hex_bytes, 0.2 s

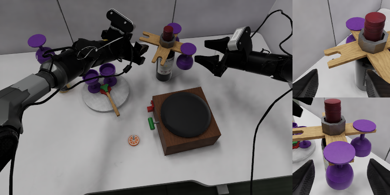R 173 501 459, -82 28 50, 52 0 86, 62. L -28 484 479, 52 51 68, 76 8 -64, 56. Camera 694, 0 86 51, 100 0 0

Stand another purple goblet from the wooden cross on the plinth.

8008008008008008005B88A287784C73988C8336CF
